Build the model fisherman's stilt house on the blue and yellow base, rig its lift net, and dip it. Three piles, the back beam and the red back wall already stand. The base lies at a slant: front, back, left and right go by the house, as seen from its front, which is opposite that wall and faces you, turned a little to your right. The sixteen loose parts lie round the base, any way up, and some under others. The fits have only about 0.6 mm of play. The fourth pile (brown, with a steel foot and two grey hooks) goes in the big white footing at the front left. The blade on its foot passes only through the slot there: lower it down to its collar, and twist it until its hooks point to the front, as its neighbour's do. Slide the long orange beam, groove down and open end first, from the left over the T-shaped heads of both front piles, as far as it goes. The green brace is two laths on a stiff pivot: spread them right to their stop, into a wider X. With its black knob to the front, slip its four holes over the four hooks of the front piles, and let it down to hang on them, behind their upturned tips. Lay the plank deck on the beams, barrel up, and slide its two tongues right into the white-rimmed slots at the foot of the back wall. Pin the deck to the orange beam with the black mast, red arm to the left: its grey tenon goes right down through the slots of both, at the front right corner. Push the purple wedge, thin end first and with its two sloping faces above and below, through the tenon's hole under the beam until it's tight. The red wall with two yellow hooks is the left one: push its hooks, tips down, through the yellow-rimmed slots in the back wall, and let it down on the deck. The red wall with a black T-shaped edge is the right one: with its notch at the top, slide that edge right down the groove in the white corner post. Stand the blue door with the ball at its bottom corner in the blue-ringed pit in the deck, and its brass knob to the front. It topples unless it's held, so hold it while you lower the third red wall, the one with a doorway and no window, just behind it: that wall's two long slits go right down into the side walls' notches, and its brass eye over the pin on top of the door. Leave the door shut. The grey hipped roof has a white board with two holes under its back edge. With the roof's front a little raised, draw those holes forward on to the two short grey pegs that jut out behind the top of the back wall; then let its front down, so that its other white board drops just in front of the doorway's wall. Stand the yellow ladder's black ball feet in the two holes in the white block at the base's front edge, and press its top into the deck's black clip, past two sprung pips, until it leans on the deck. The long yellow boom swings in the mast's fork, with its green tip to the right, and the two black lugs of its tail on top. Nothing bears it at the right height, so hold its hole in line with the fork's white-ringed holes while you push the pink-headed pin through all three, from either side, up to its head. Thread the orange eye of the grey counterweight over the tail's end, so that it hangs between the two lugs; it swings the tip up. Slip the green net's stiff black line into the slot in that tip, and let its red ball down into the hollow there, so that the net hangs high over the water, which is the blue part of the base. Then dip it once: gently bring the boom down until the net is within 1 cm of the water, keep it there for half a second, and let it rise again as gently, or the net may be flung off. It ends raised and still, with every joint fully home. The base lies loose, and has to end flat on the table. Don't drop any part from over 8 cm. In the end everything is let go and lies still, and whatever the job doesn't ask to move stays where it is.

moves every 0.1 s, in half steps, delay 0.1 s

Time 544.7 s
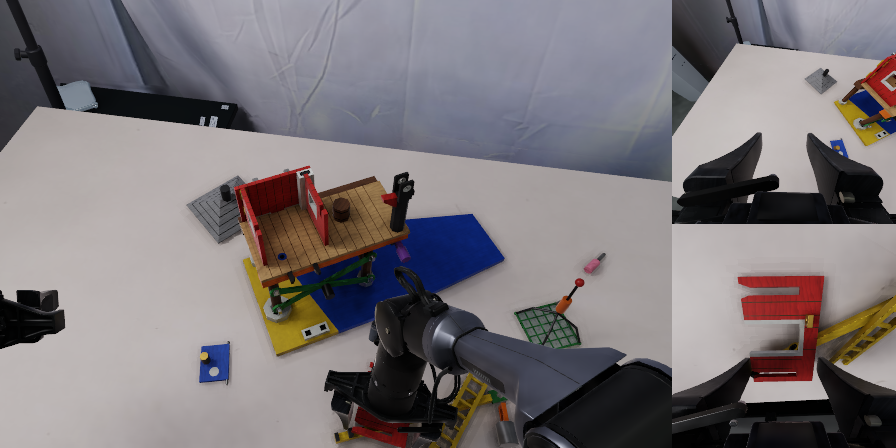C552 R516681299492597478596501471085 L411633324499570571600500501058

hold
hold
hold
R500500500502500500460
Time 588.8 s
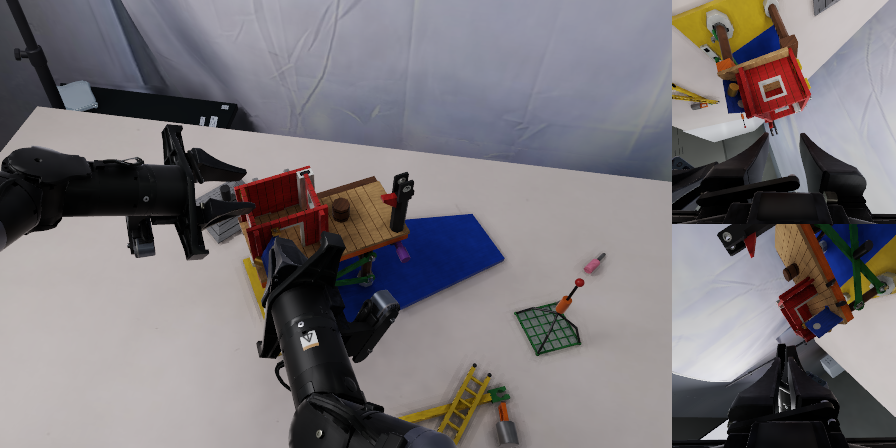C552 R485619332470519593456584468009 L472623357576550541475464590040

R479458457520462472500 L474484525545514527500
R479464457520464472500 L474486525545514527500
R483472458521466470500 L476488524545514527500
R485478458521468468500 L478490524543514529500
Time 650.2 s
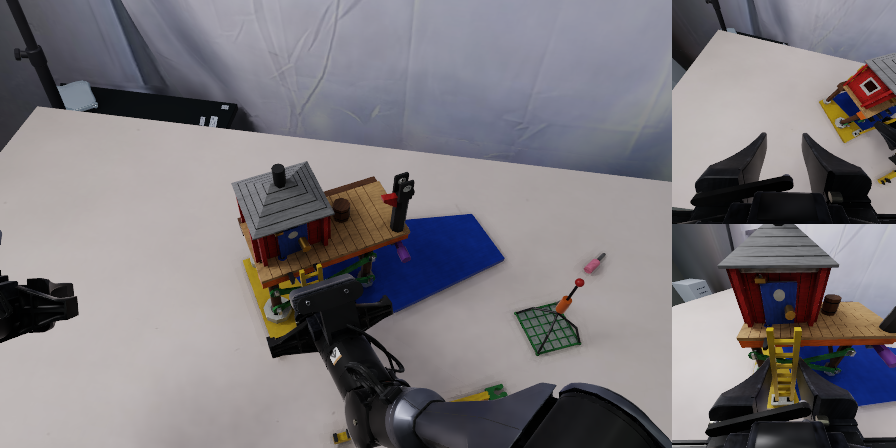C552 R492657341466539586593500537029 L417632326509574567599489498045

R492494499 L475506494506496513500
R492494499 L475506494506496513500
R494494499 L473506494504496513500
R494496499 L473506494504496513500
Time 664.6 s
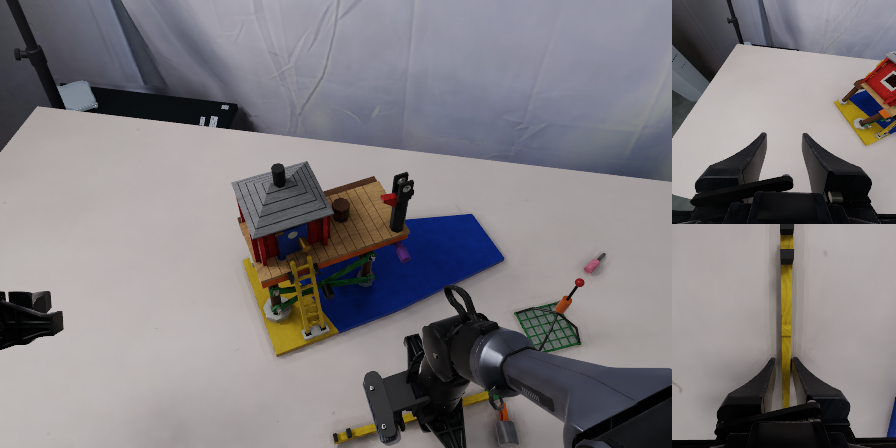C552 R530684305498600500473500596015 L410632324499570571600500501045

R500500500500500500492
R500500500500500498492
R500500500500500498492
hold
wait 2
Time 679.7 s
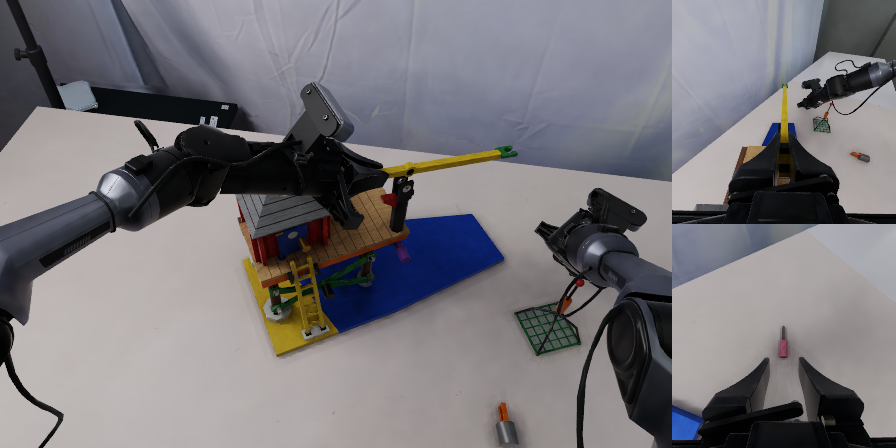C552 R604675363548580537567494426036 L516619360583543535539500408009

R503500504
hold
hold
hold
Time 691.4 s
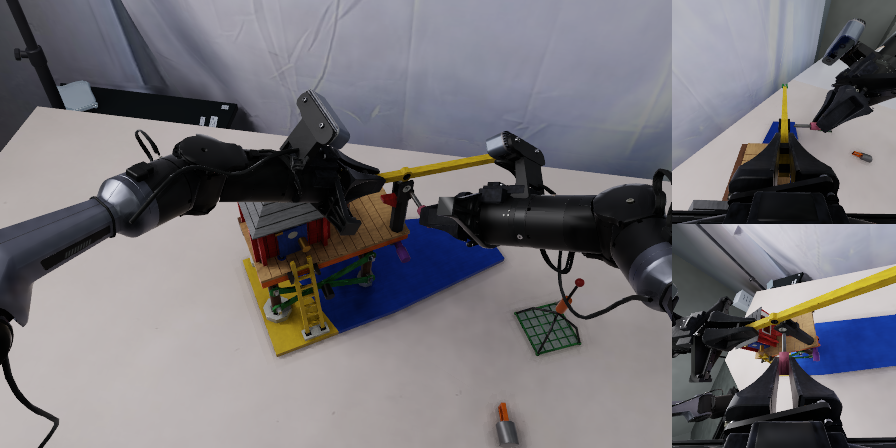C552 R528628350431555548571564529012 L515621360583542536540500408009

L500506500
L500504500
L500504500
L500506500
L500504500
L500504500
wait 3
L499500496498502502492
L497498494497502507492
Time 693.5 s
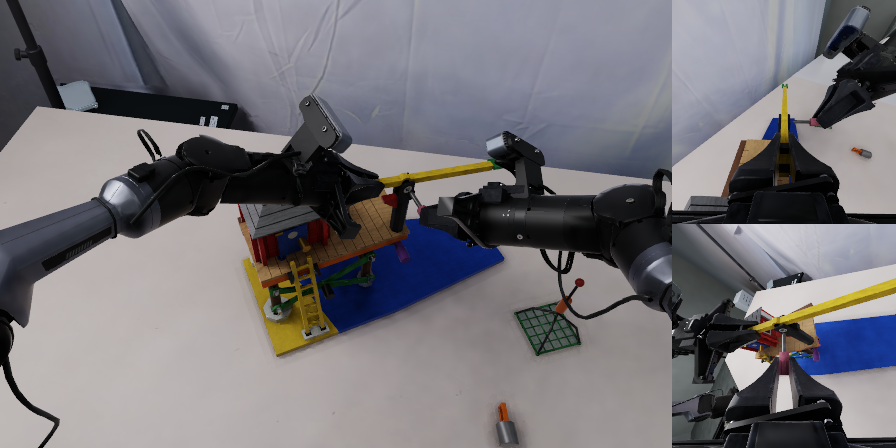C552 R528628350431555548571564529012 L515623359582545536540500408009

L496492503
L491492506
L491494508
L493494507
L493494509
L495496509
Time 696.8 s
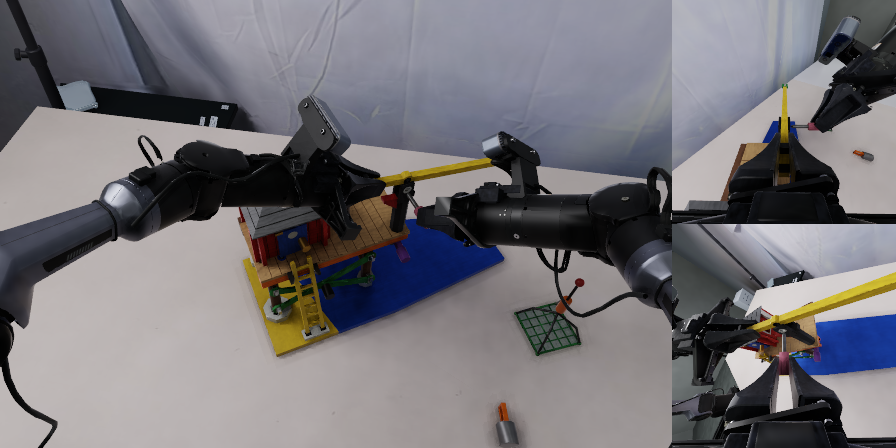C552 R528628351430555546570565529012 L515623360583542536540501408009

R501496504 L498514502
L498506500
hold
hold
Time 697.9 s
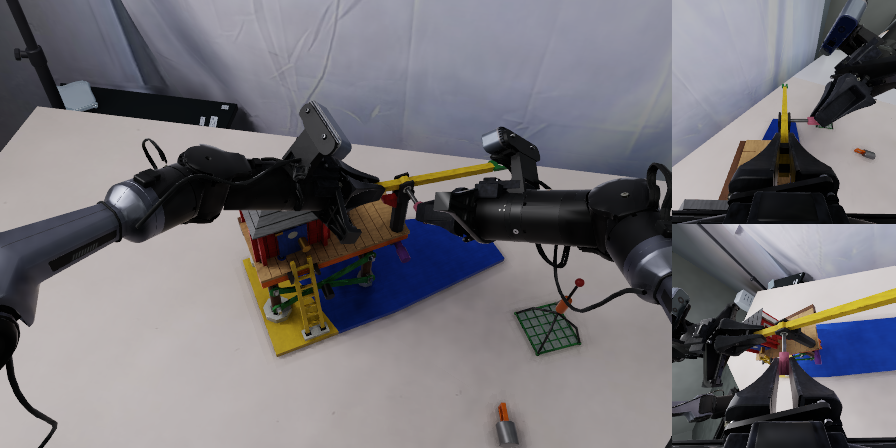C552 R527627352430554547570565529012 L515625360583543536540500408009

hold
hold
hold
hold
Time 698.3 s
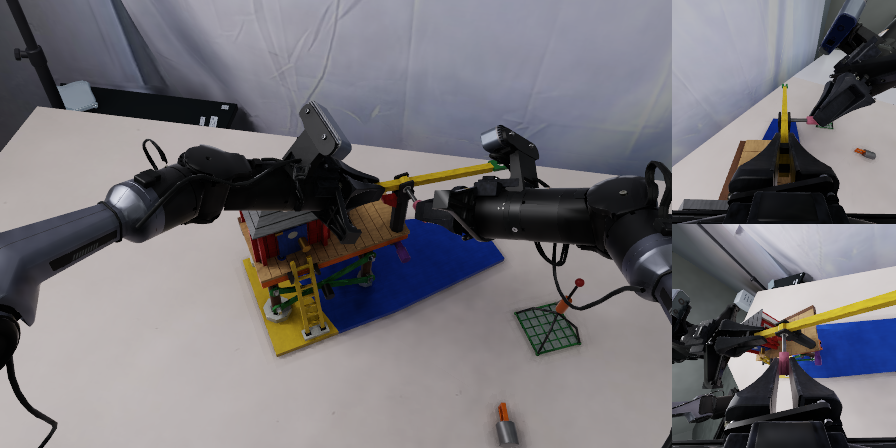C552 R527627352430554547570565529012 L515625360583543536540500408009

R500502502 L496502503
R499502504 L495502505
R499500504 L496502503
R497500505
R499500506
R499500506
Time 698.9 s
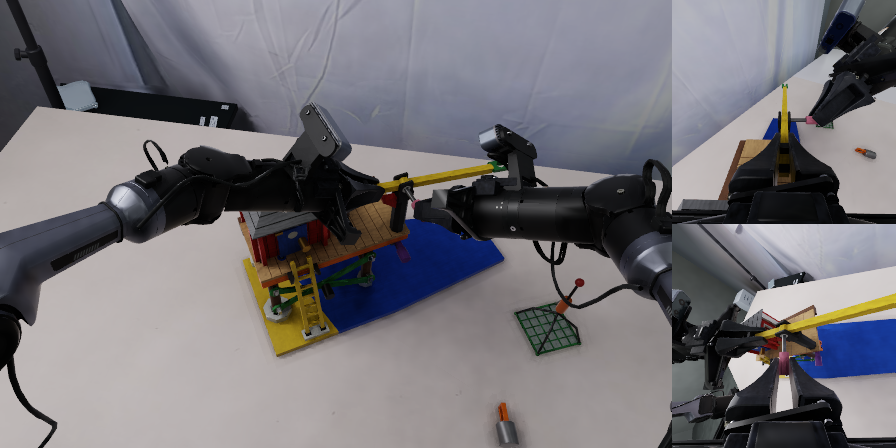C552 R527627353430555546570565529012 L515626360583543536540501408009

R499500508
R499500506
R499500508
R499500508
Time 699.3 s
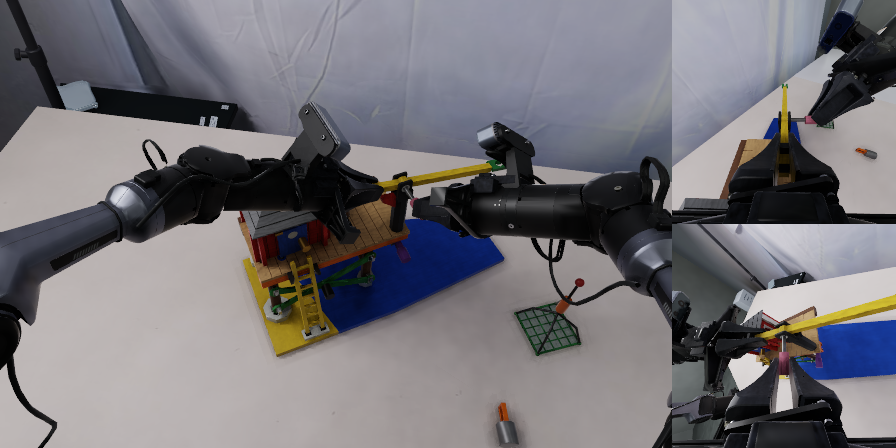C552 R526627354430555546570565529012 L515626360583543536540501408009

R499500506
hold
hold
hold
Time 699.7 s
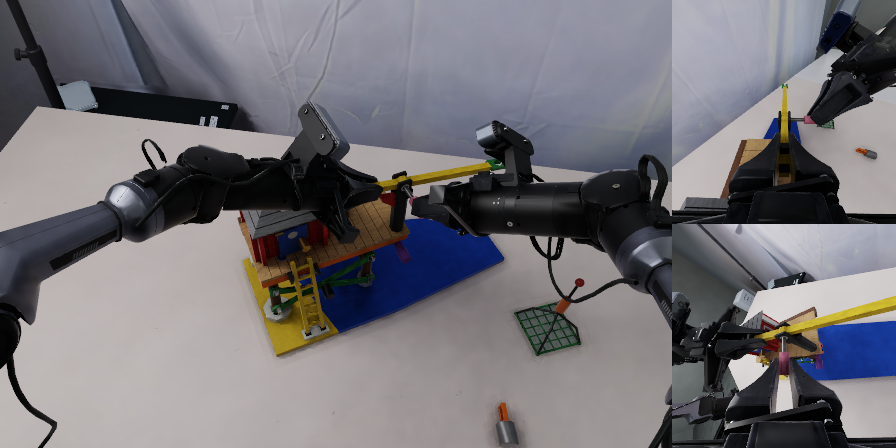C552 R526627354430555546570565529012 L514626360583543536540500408009

hold
R503502504499504504490 L500498498
R505502503496504511490 L500496500
R502500502499502504490 L500496500
R498498500503500495490
R498498500506500489490
R500498502508502485490
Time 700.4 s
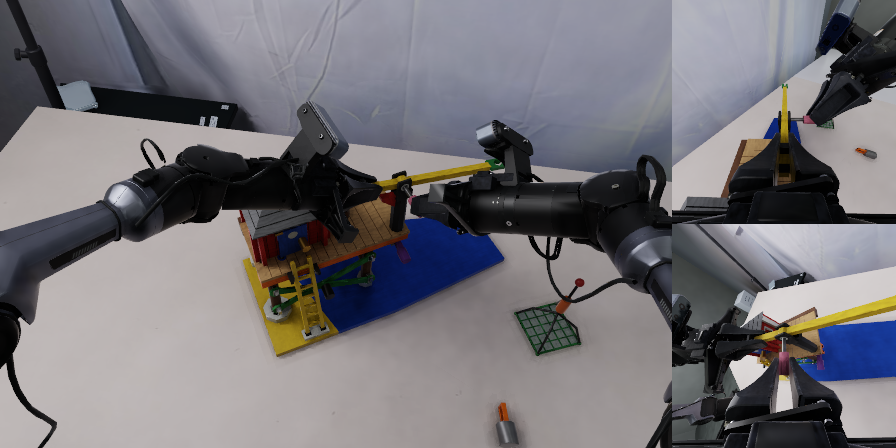C552 R526627354430554546570565529012 L514625361583543536540500408009

R500498502503502493490
R505500503497502505490
R505500503494502513490
R503500506493502517490
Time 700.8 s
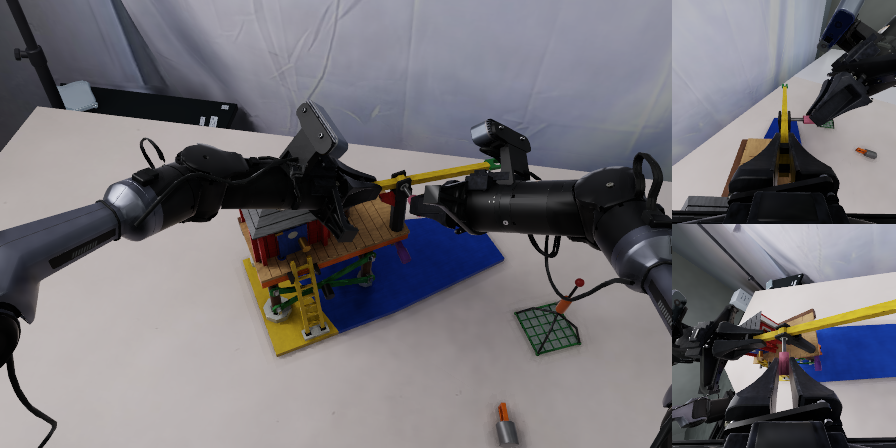C552 R526627355432556547572563530012 L514625361583543536540500408009

R501498504497500509490
R497498505502500498490
R499500504503500495490
R501498504
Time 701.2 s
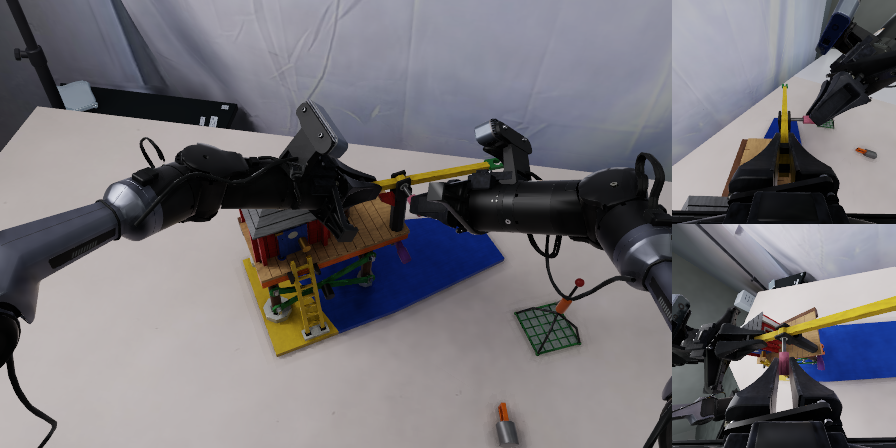C552 R526627355430554546569566529012 L514625361583543536540500408009

hold
R499498504
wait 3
R503500504499502504490 L504500497
R505502503496502511490 L507498495
R503500504499502504490 L507498493
R498498502502502498490 L507498491
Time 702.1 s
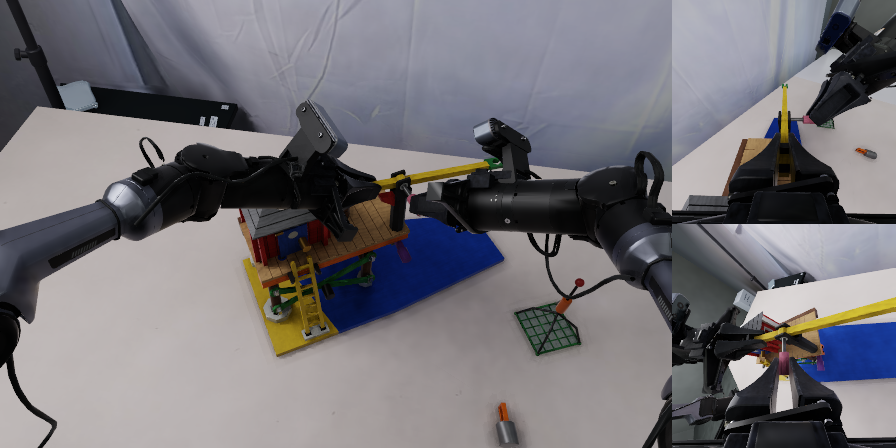C552 R526627355430555546570565529012 L514625361583543536540500409009

R498498502505502491490 L509500490
R500498500506500487490 L507500491
R504498497501500496490 L503500493
R508500497497500507490 L503500493
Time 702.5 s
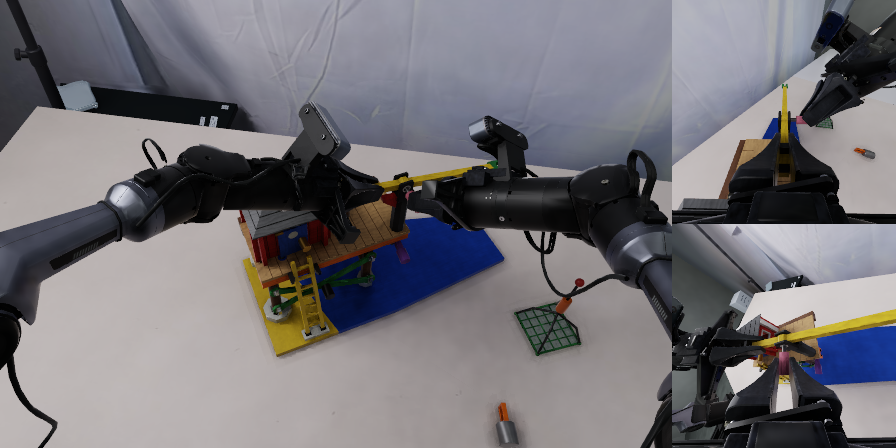C552 R525628356432556548572563529012 L515625360583543536540500408009

R506498497495500509490 L503500493
R503500495497498507490 L503498493
R503500493497498505490 L501498496
R503500493 L501500496
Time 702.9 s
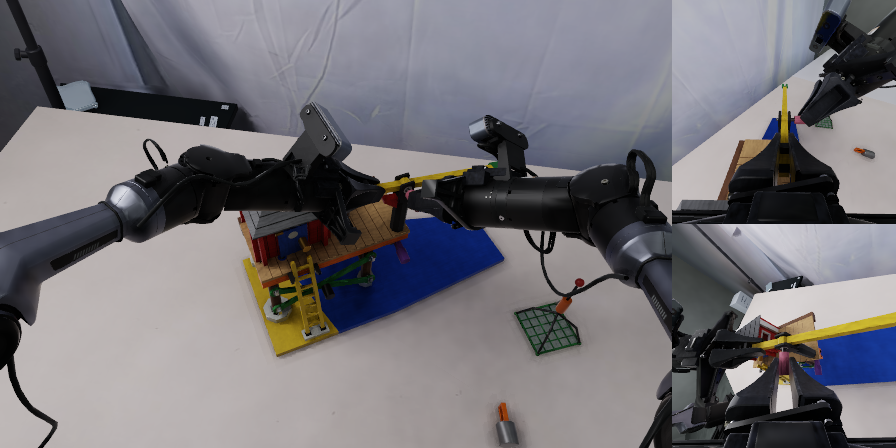C552 R525627357432555549572563529012 L515625360583543536539500408009

R503500491 L499500496
R503500493 L499500496
R503500493
R501500496
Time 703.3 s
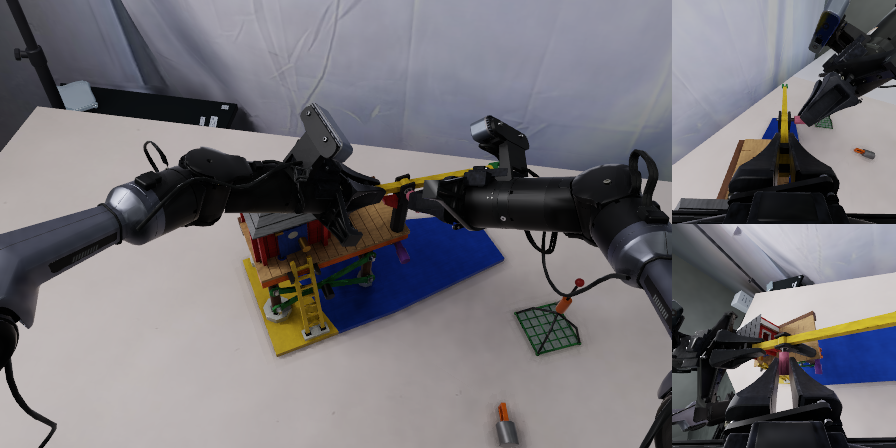C552 R525627356431555548571564529012 L515625359583543536540500408009

hold
hold
hold
R500500500499500504490 L497500505
R498500502497500507490 L493500509
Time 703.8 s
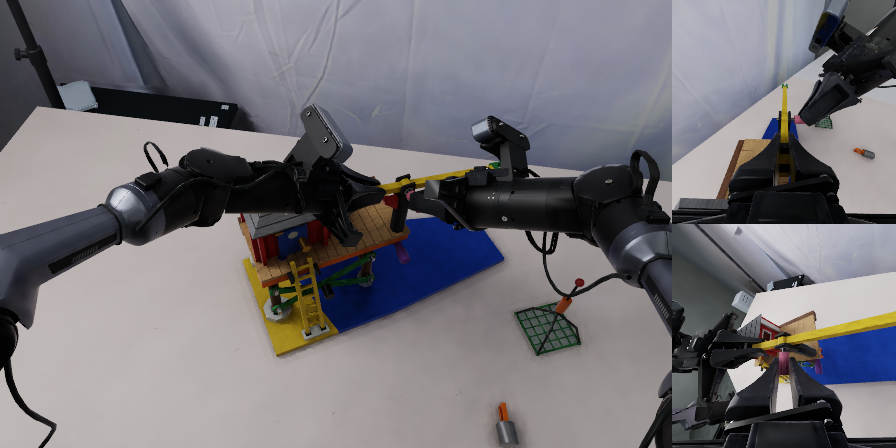C552 R526627356431555547571564529012 L515625359583543536540500408009

R499500506497500507490 L493500509
R497500509497500507490 L493500509
R498500511497500507490 L495500507
R496500513497500507490 L495500507
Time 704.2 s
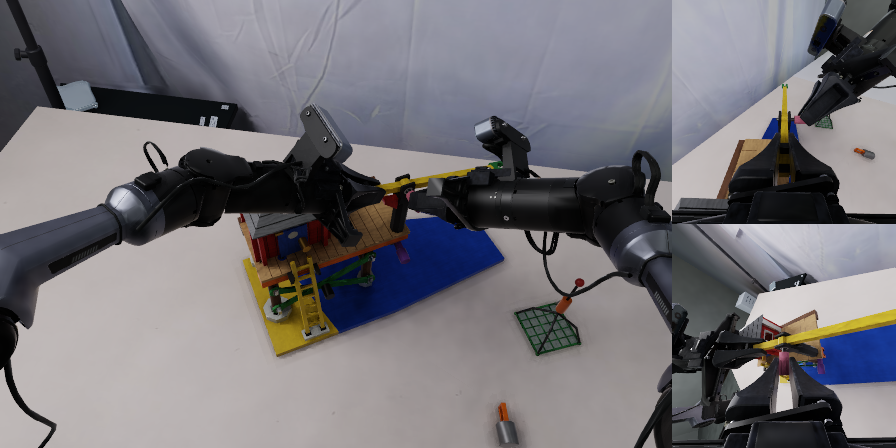C552 R525627356429553546568568528012 L515625359583543536540500408009

R496500515497502507490 L495500507
R496500515497502507490 L495500509
R498500512 L497500507
R500500510 L499500506
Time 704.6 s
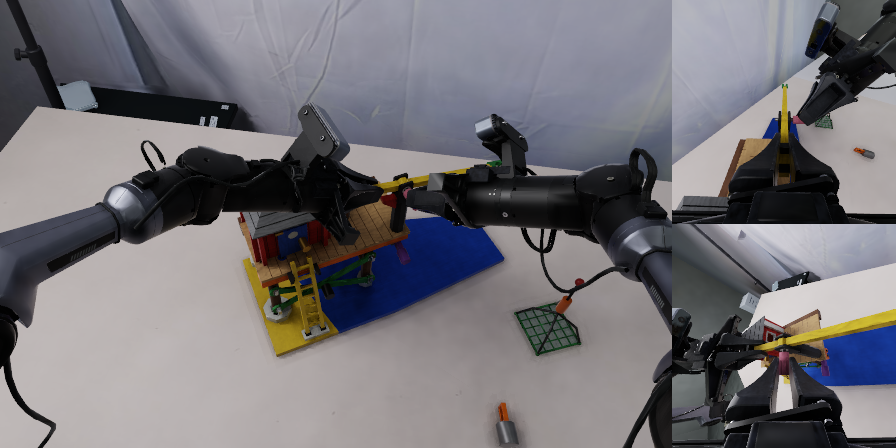C552 R525627357426551545565571527012 L515625359583543536540500408009

R502500510 L501500506
R504500510 L501500506
R503500508 L501500504
R503500506
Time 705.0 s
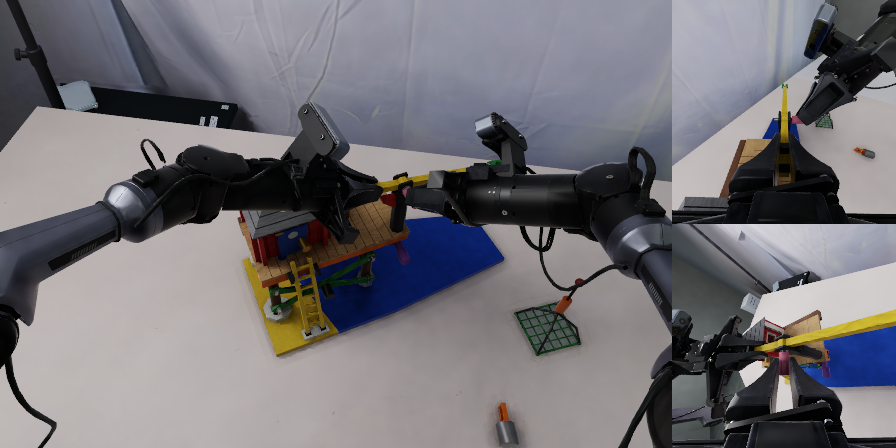C552 R525627358426550545564572526012 L515625360583543536540500408009

R503500504
R503500504
R503500504
R499500504503500495490
R494500503505500491490
R492500503506500489490
R495500505506500489490
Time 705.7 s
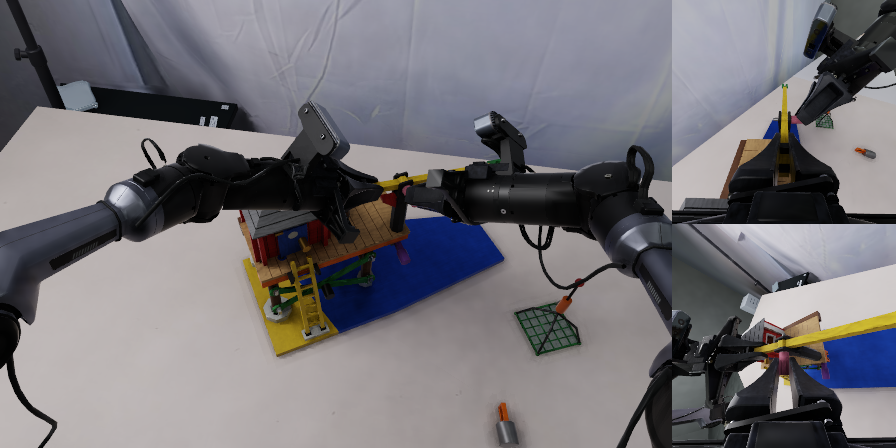C552 R524627359426551545565571527012 L515625360583543536540500408009

R496498501505498491490
R498498498503498493490
R498500498503498493490
hold
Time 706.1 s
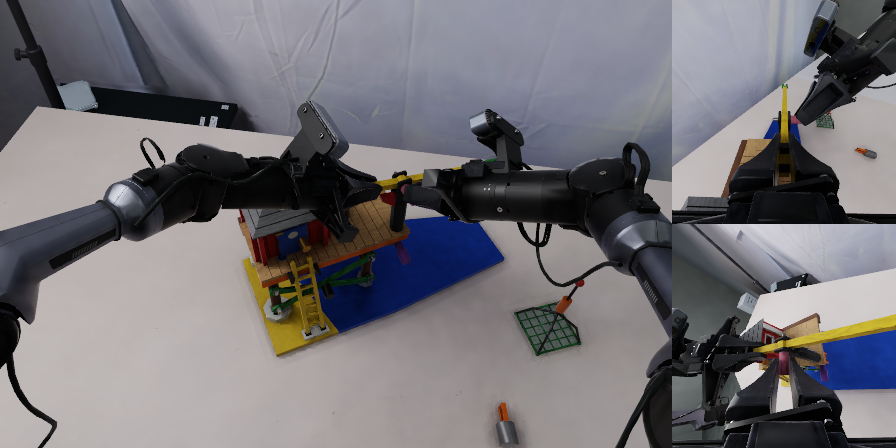C552 R524627359428552546567569528012 L514625361583543536540500408009

hold
hold
hold
hold
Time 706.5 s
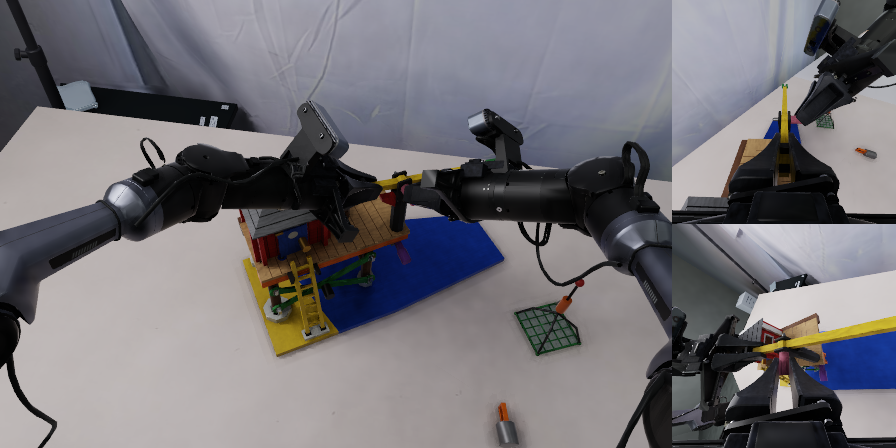C552 R524627359429553546568567529012 L514625361583543536540500408009

hold
hold
R500500500500500500528
R500500500500500500528
R500500500500500500520
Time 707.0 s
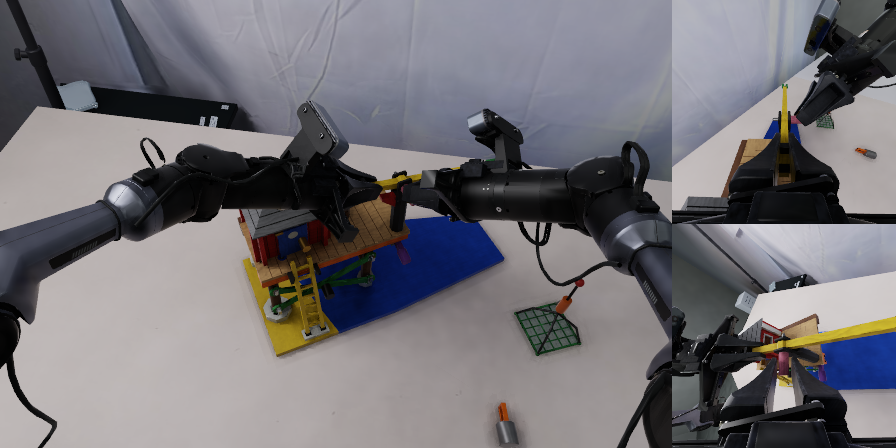C552 R524628360429553546569566529026 L514625361583543536540500408009

R498498498
R519484483
R541472469
R558470460497506494500
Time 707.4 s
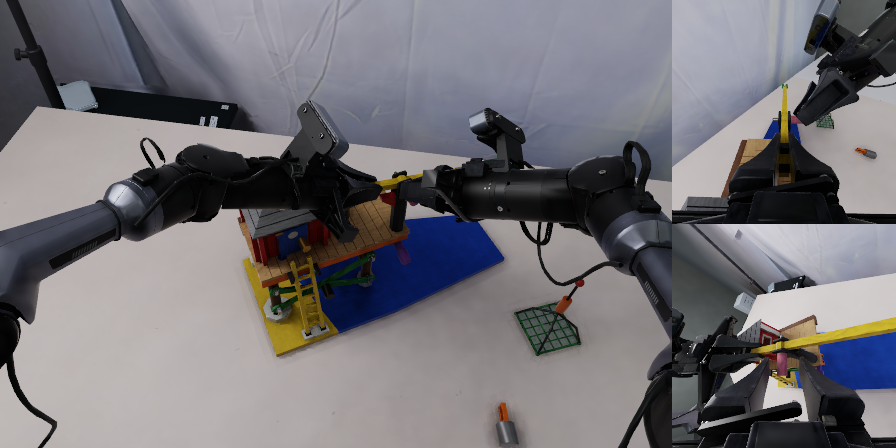C552 R526627359430554547570566529037 L514625361583543536540500408009

R566478457496512487500
R559502462496520476500
R553522467497524468500
R553538477500528464500
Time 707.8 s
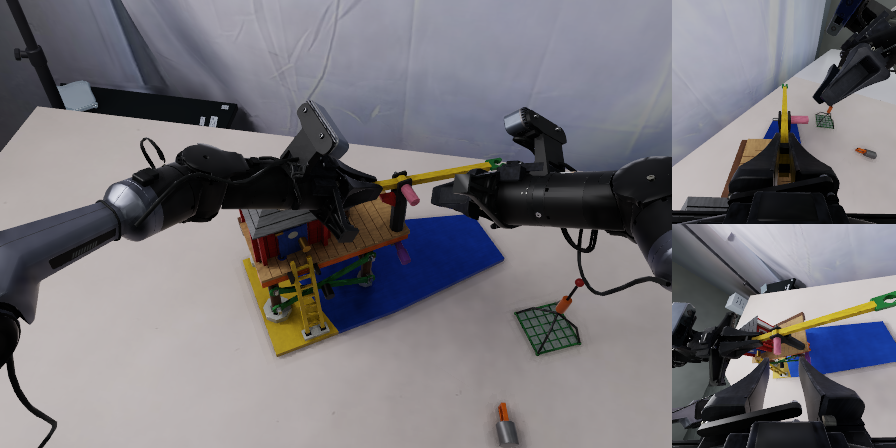C552 R535623353438560551577559524037 L514625361583543536540500408009

R554544485504528461500
R553546487506526461500
R553546491510526460500
R550546494514524459500
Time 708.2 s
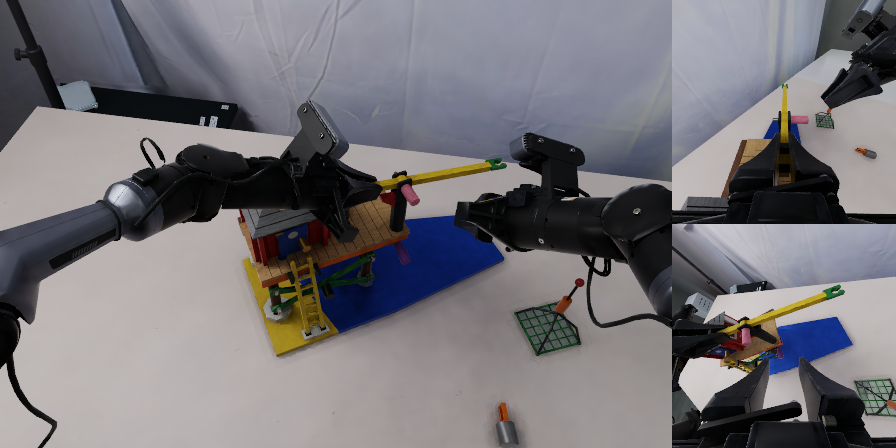C552 R544630350461570560591540513037 L514625361583543536540500408009

R548544498517522459500
R541542501522516460500
R533538505526512461500
R515538508531504465500
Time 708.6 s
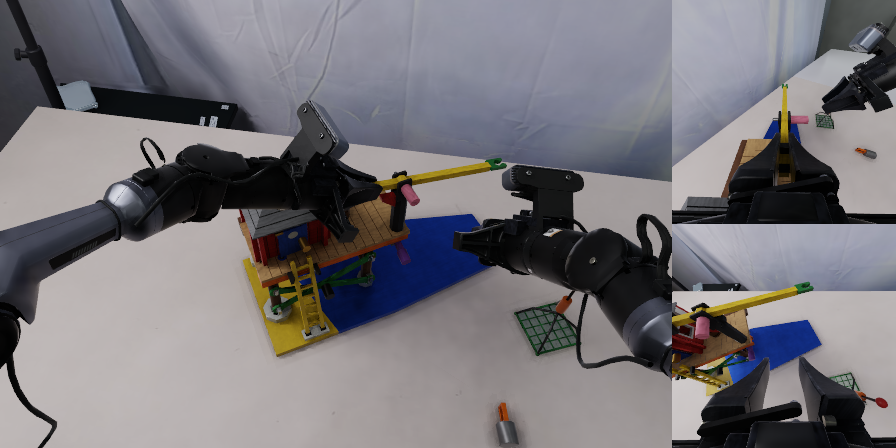C552 R551637350482571568598520505037 L514625361583543536540500408009

R499536508535498466500
R479536508536488474500
R476528504526488484500
R454534502525480492500
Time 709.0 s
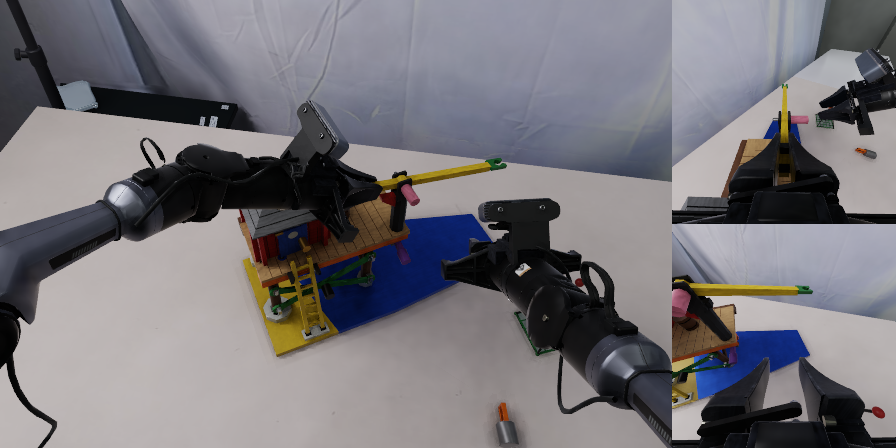C552 R551643351495558581600497508037 L514625361583543536540500408009

R436540492524474498500
R425546486523470502500
R431540485517472505500
R437534484512476510500
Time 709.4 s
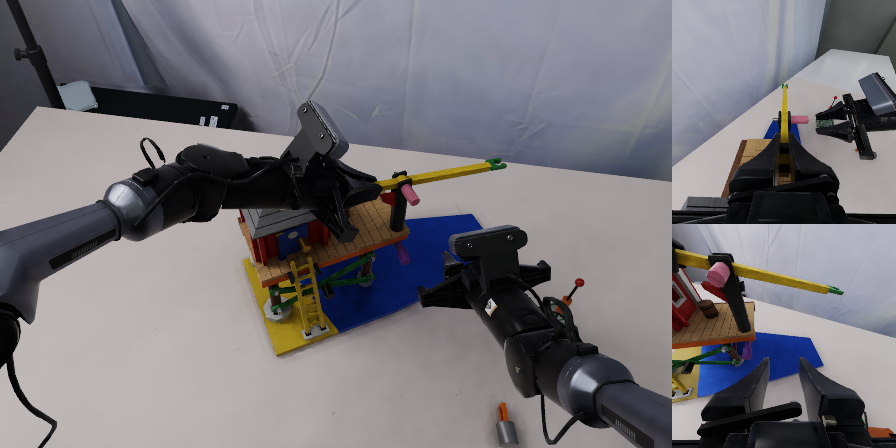C552 R542648350485547587598492521037 L514625361583543536540500408009

R447530485508480513500
R453528484506482511500
R461528484504486510500
R474522488501490508500
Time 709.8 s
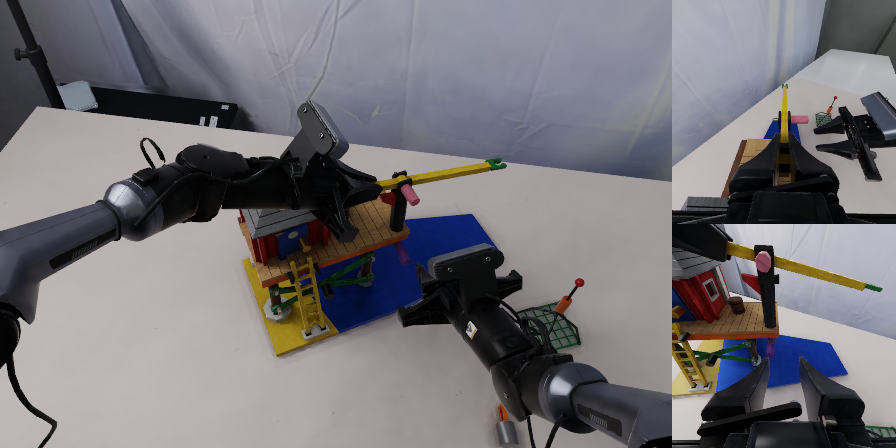C552 R534652348474542587595495530037 L514625361583543536540500408009

R481520497499494506500
R487518504
R489518510
R488512514
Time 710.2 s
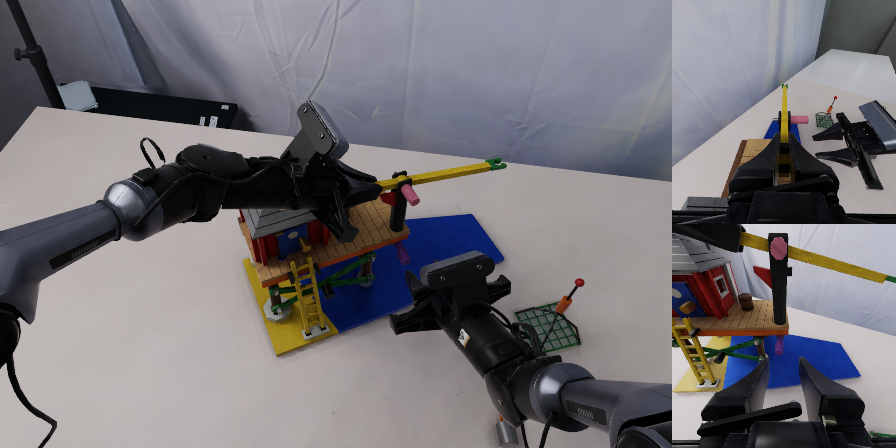C552 R530655348469540586594498535037 L514625361583543536540500408009

R488508516501498504500
R490508516
R492508513
R493506507
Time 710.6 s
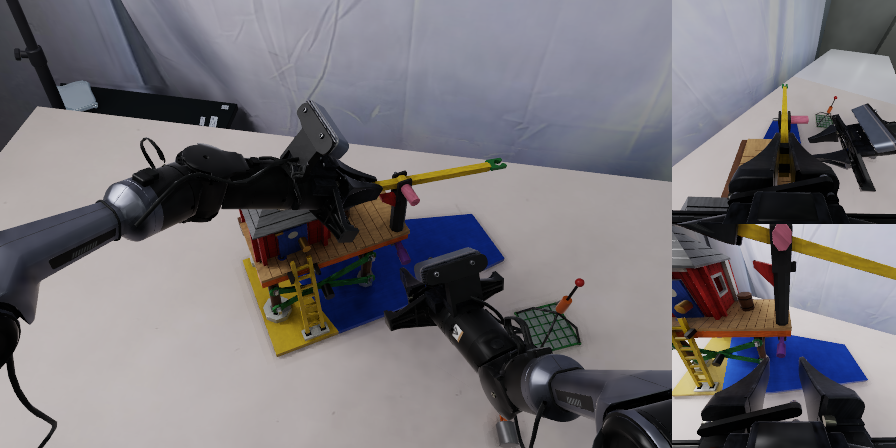C552 R529656350468540586594499535037 L514625361583543536540500408009

R497504505
R496504503
R498504502
R498504502
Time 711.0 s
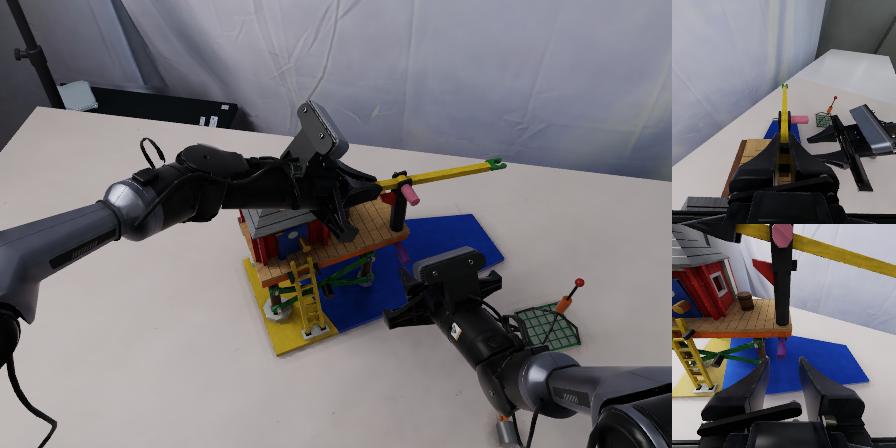C552 R528656350468540586593499535037 L514625361583543536540500408009

hold
hold
hold
hold
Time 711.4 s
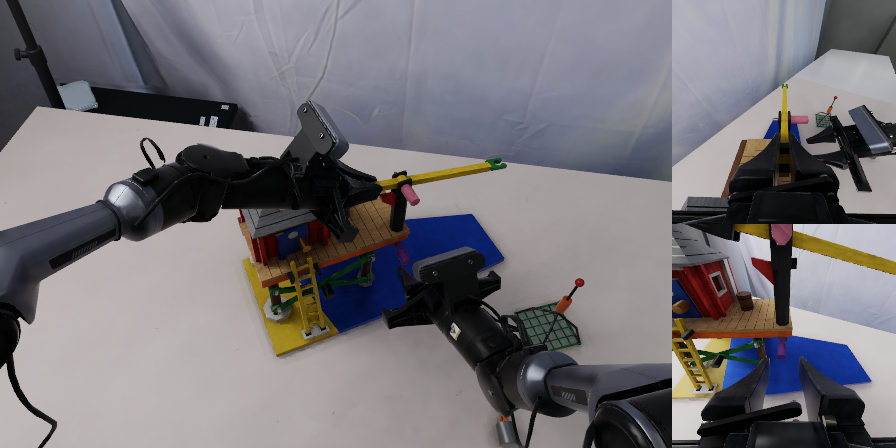C552 R528657351468540586594499535037 L514625361583543536540500408009

R494504511
R489508520
R488512524
R489514522
R493512519
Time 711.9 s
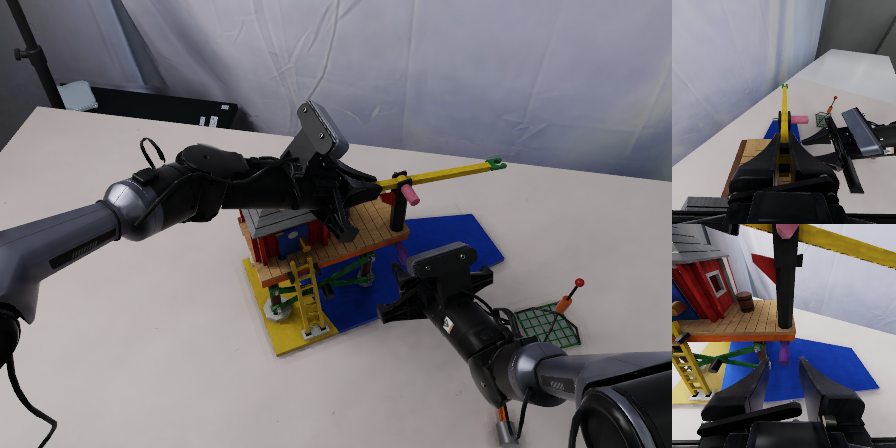C552 R526658354467539586593499536037 L514625361583543536540500408009

R498508512
R500506512
R500508512
R498508514
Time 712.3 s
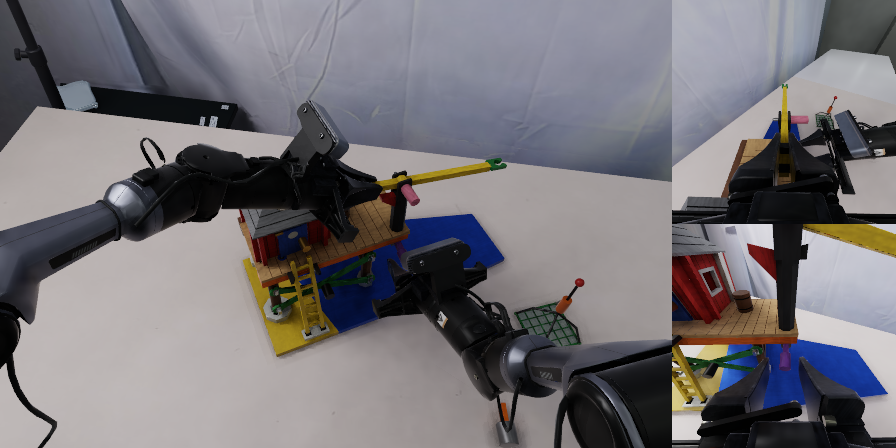C552 R525659356466539586593500537037 L514625361583543536540500408009

R498508514
R500506510
R503504506
R504504501
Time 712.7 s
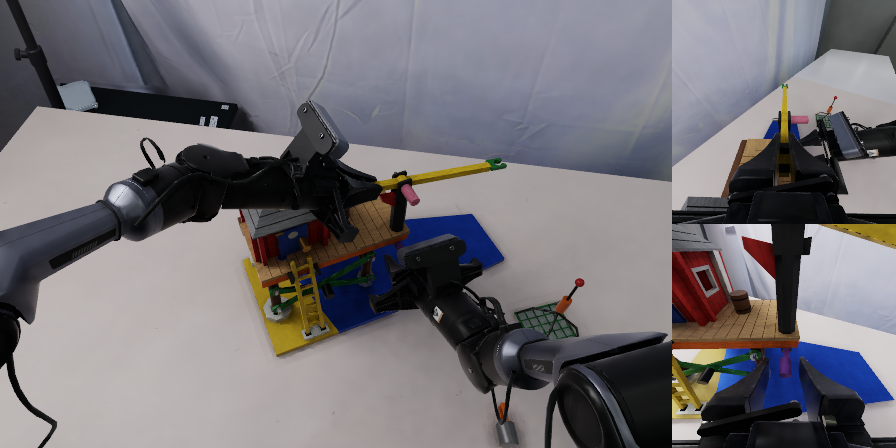C552 R524660358466539586593500537037 L514625361583543536540500408009

R504504499
R504504499
R504504499
R504504499
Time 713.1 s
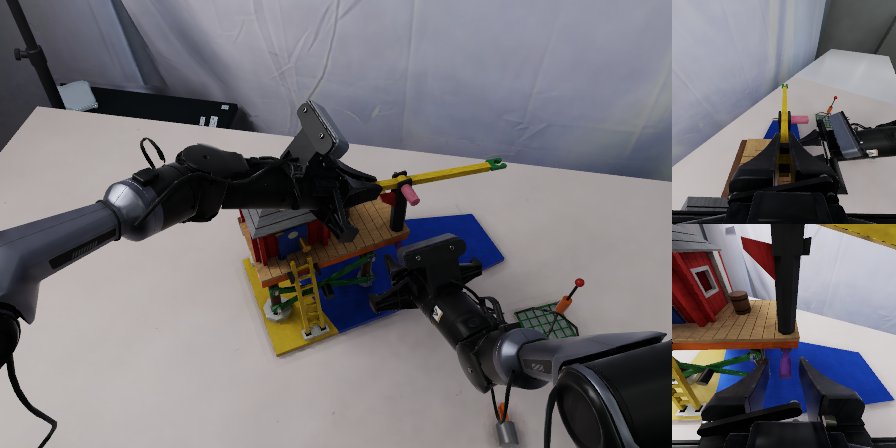C552 R524660358467539586593500536037 L514625361583543536540500408009

R502504500
hold
hold
hold
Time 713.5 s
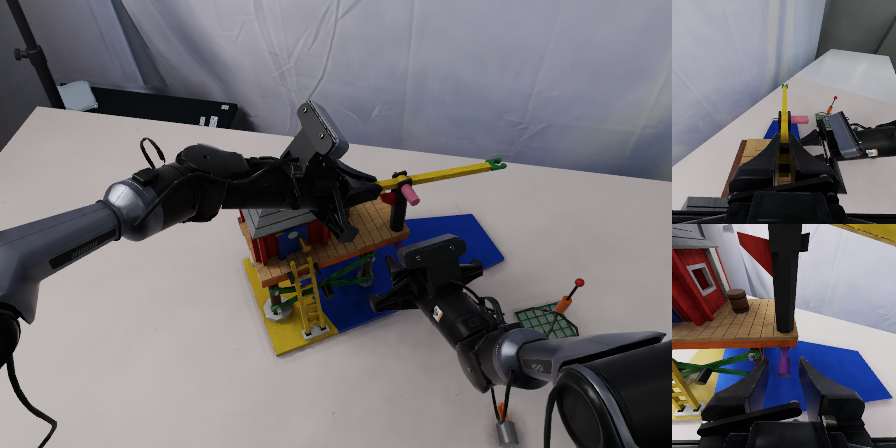C552 R524660358467540586593500536037 L514625361583543536540500408009

R500500500500498500463
R500500500500500500463
R500500500500500500478
R500500500500500500488
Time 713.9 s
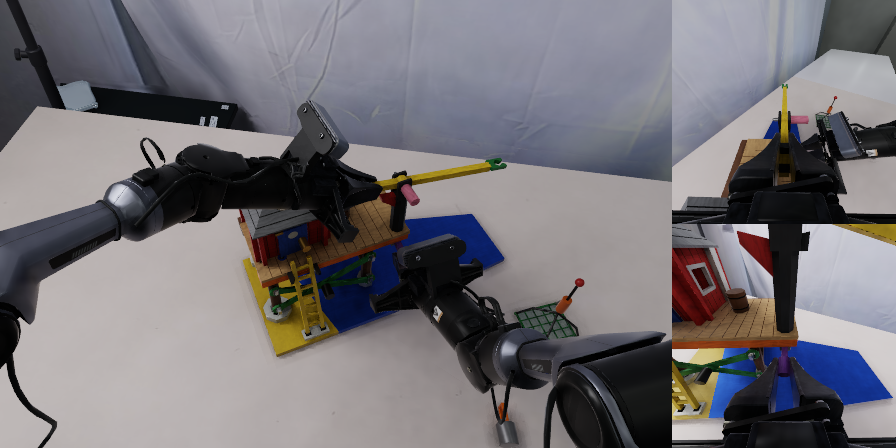C552 R524660358467540586593500536013 L514625361583543536540500408009

R500500500500500500488
R500500500500500500488
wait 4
R502498502496500499490
R505494505491500497490
R501498504491498497490
R496500503494498499490
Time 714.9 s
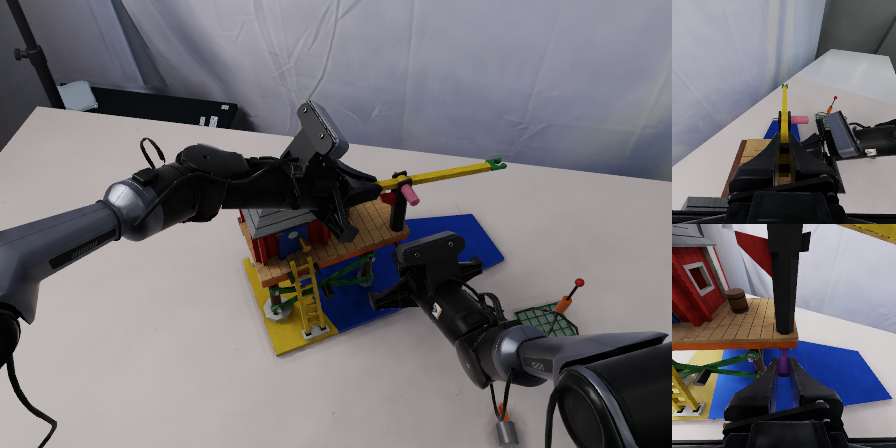C552 R524660359468542585593500536013 L514625361583543536540500408009

R496502503
R496500503
R497500505
R497500505
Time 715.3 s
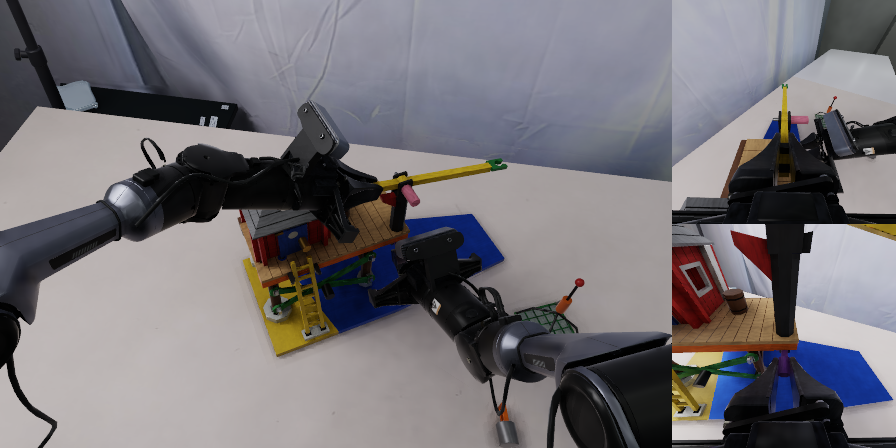C552 R524660360468543584593500536013 L514625360583543536540500408009

R495500507
R495500509
R495500509
R495500507
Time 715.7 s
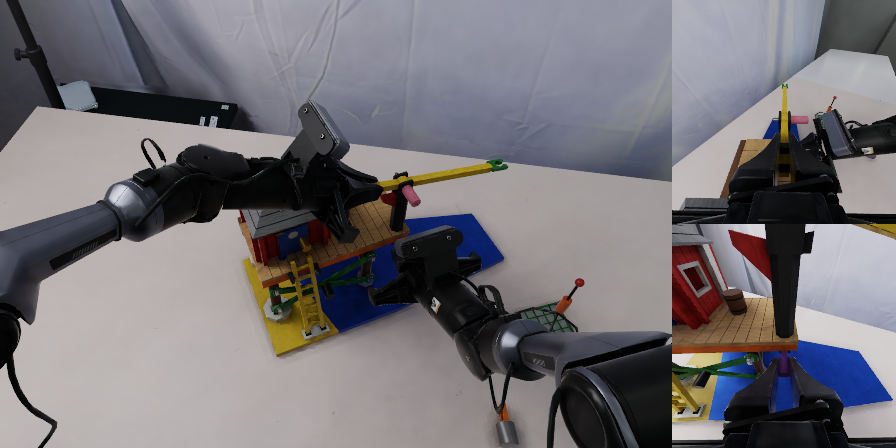C552 R524660360468544584593500536013 L515625360583543536540500408009

R497500507
R497500507
R497500507
R495500505
R495500505
R495500505
R497500505
R497500505
R499500504
